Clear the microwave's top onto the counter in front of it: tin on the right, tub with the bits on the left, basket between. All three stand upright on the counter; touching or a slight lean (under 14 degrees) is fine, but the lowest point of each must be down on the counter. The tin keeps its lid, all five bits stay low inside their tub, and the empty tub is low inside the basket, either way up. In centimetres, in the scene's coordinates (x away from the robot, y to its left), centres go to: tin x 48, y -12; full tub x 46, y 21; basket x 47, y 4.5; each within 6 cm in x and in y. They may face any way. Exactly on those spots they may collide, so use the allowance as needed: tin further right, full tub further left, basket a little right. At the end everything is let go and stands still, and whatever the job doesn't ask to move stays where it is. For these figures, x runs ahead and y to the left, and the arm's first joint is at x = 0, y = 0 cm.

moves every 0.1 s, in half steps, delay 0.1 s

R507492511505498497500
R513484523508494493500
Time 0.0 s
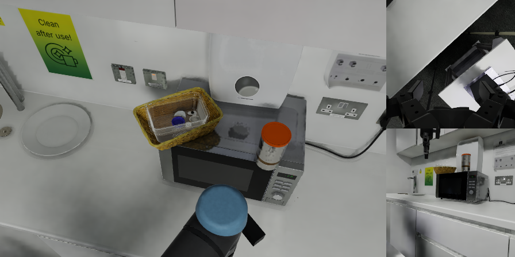C552 R506683299499600500557500418085

R528468548517488485500
R539452569525484479500
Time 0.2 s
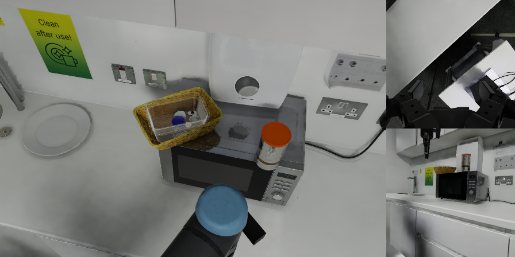C552 R506682300500600501558501419085

R557432601535476469500
R573414627544470463500
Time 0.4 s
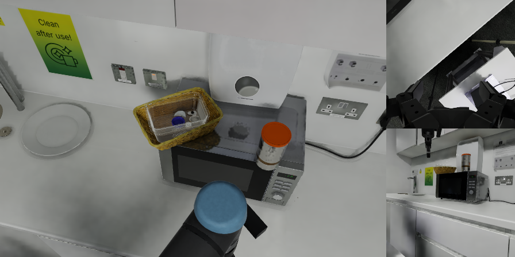C552 R509680304504600506561502420085

R586404649552466457500
R596400662556462452500
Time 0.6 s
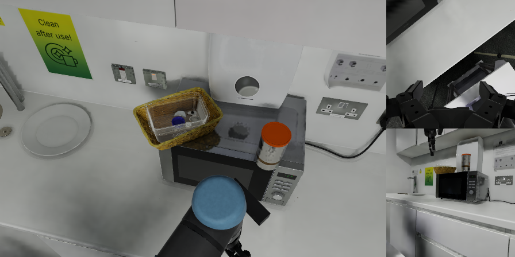C552 R513675311511598515565505424085

R603404673560462450500
R608410677562460447500
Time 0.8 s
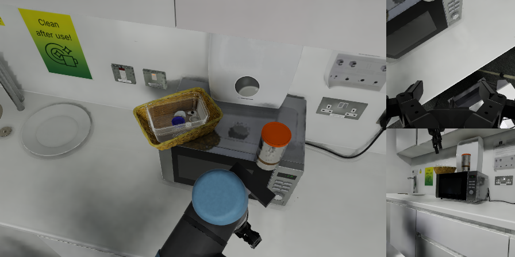C552 R519669321518594528571507430085

R611422679562460447500
R614434679561460446500
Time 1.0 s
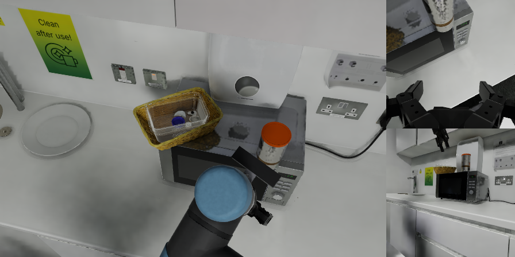C552 R525663332525587542578507437085

R607450661554464451500
R598464647549468457500
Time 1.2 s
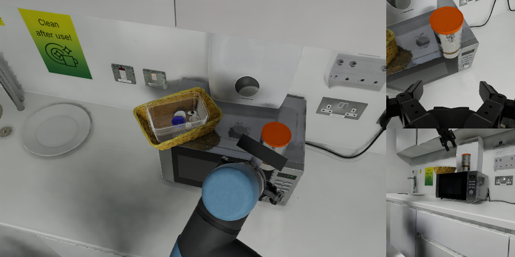C552 R532659343531578555583506445085

R580478614537474466500
R565488589528480474500
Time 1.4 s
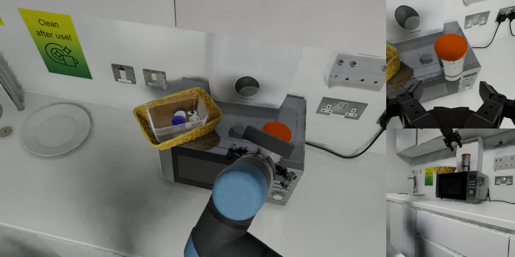C552 R538656352533568565588503452085

R543496559519488482500
R527502534510492490500
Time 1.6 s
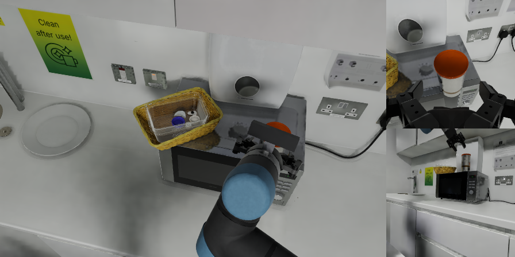C552 R542654358534561571590501456085

R515504517507496495500
R508506509
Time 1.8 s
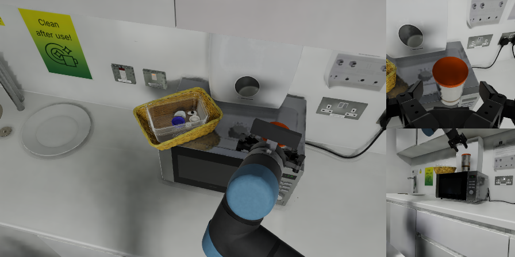C552 R544654361534558574591500458085

R505506504
R504508501
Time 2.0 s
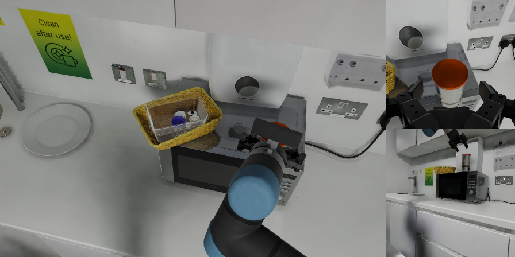C552 R544654362534557575591500458085

R503508500
R501506498
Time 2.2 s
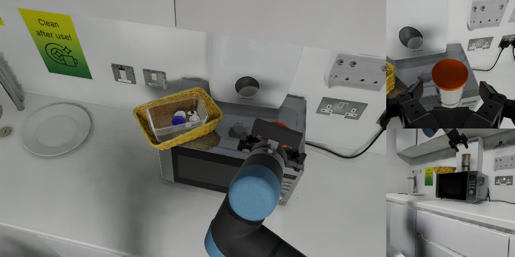C552 R544654362534557575591500458085

R501504498
hold
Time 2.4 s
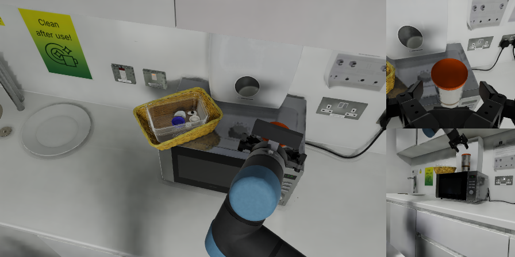C552 R545655362534557575591500458085

hold
hold
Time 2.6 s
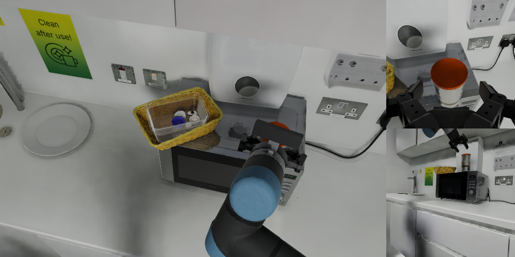C552 R545655362534557575591500458085

hold
R499514504
R498528509
R504548524
R509564537
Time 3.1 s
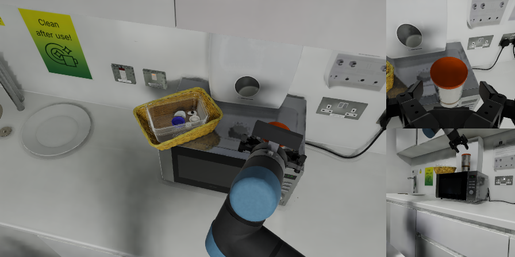C552 R545656362534557574591500458085

R515566552
R522566563
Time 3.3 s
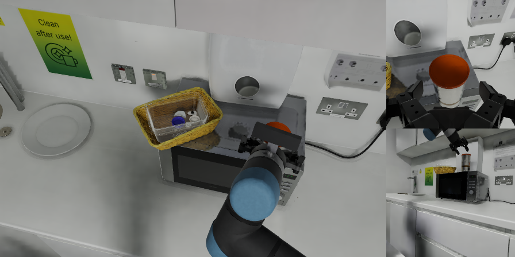C552 R545660364534557574591500458085

R523558561
R523548561
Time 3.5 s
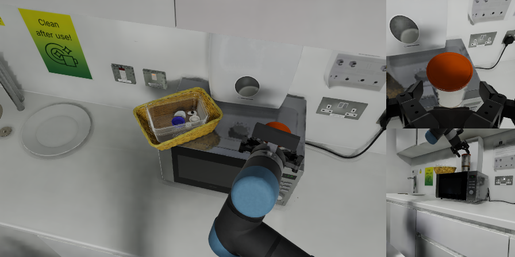C552 R547664367534557574591500458085

R515532545
R509518530
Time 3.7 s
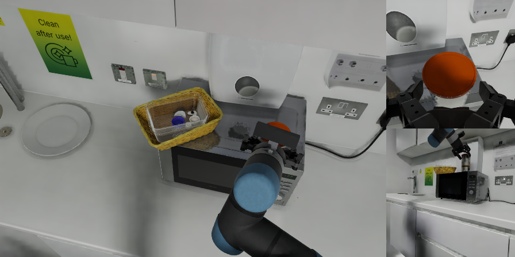C552 R548668371534558574591500458085

R504508518
R501502511
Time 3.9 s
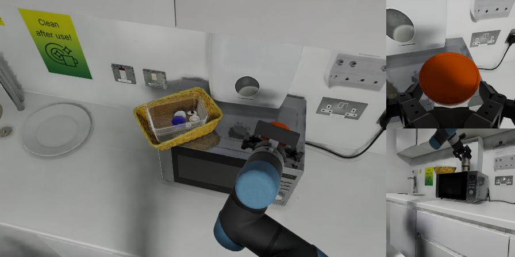C552 R549669373534558574591500458085

R499498507
R498496506
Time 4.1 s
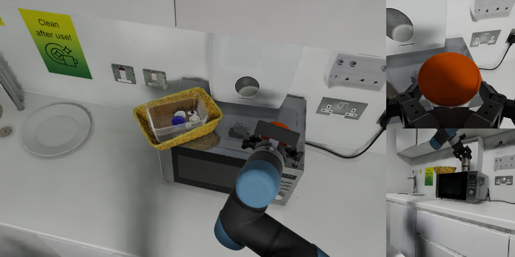C552 R549670373534558574591500458085

R498496503
R498496503
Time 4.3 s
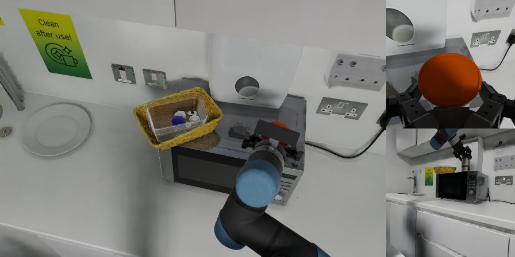C552 R549670374534557574591500458085

hold
hold
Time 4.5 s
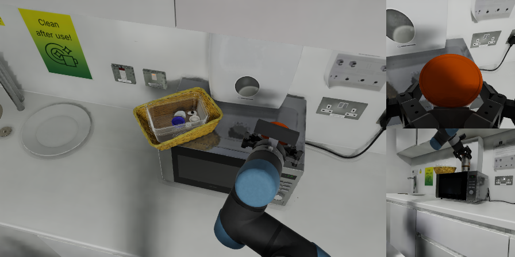C552 R549669374534557575591500458085

hold
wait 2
R501502498500500500460
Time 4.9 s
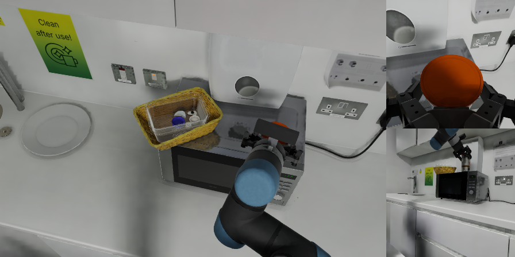C552 R549669374534557575591500458085

R501500498500500500460
R501500498500500500460
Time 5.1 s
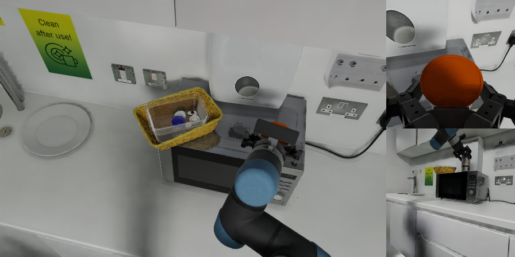C552 R549669374534557575591500458085

hold
R501486498500500500460
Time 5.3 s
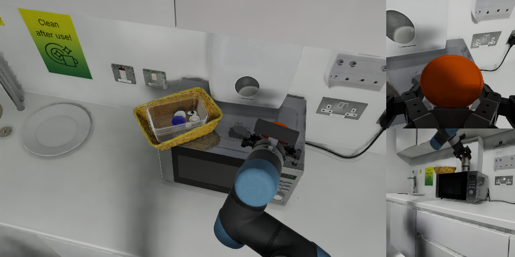C552 R549669374534557575591500458072

R501472498500500500460
R500458500500500500460
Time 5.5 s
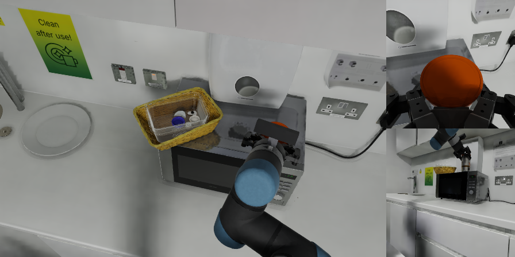C552 R549669374534557575591500458068

R500448500500500500460
R500454500
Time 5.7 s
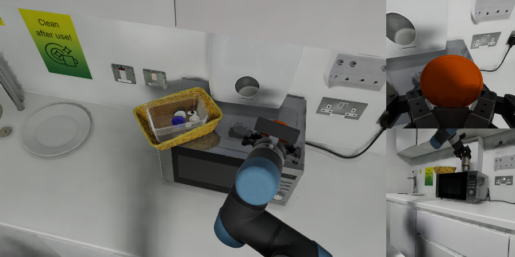C552 R549667374534557574591500458068

R500466500
R500478500
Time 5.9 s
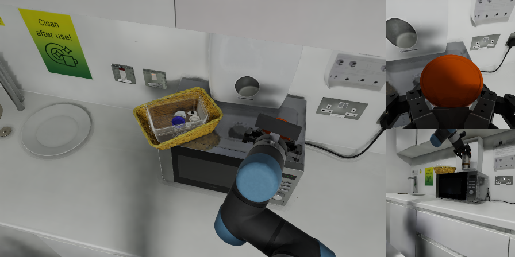C552 R549664374534557574591500458068

R500486500
R500490500
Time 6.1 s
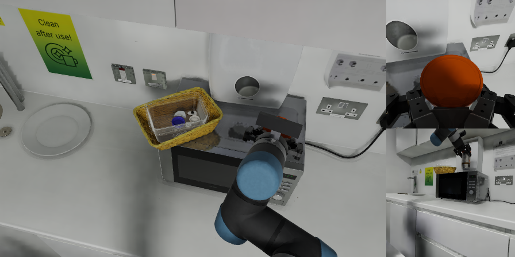C552 R549663374534558574591500458068

R500490500
R500492500
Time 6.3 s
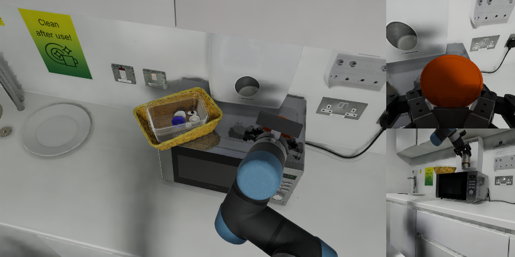C552 R549663374534558574591500458068

R500494500
hold
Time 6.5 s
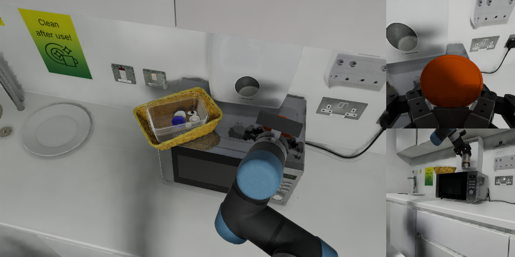C552 R549662374534557574591500458068

hold
hold
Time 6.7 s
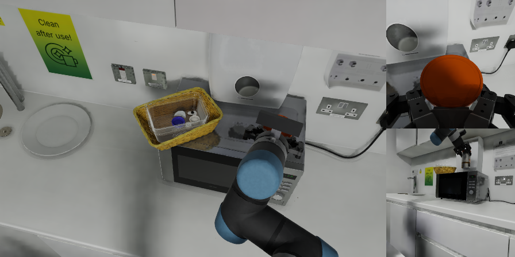C552 R549662374534557575591500458068

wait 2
R501502480
R503500461
R506500415
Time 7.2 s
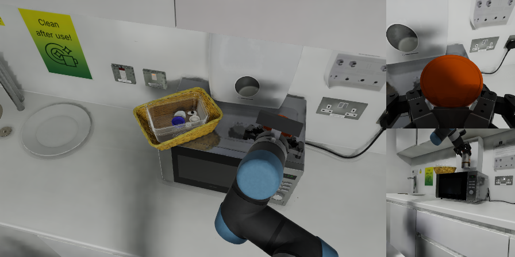C552 R549662373534557575591500458068

R510502375
R512524339
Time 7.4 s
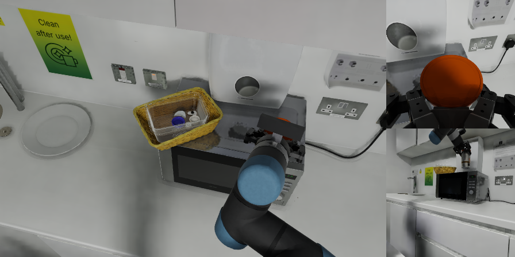C552 R549661370534557575591500458068

R515546316
R516592324
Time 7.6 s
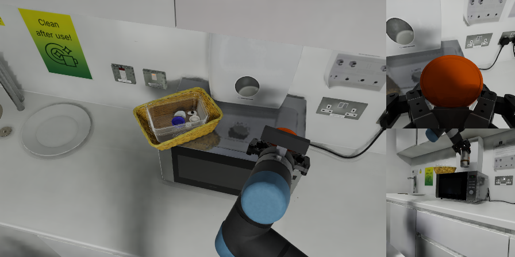C552 R550662360534557575591500458068

R520630340500498500490
R520668375500496500490
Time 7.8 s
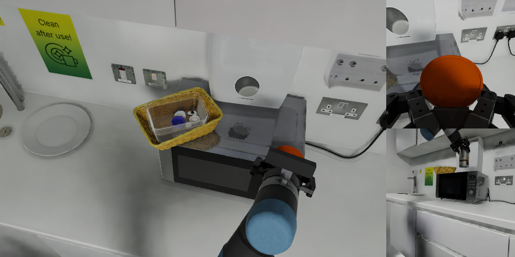C552 R552666349534557575591500458068

R519694405
R517710430500494500490
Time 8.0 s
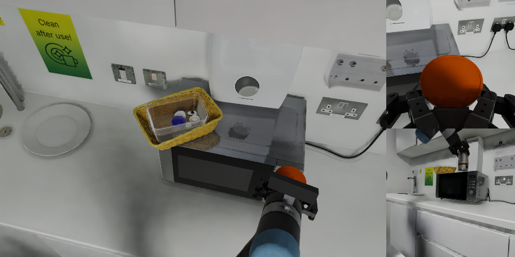C552 R553675341534557575591500459068

R515720446
R511726460
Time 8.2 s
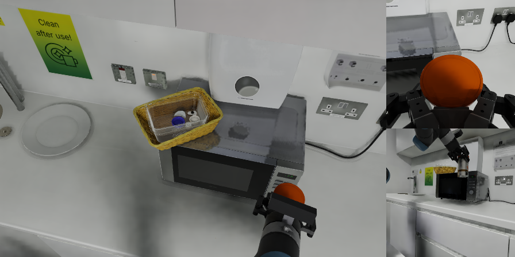C552 R554688337533557575592500460068

R506728469
R503712480
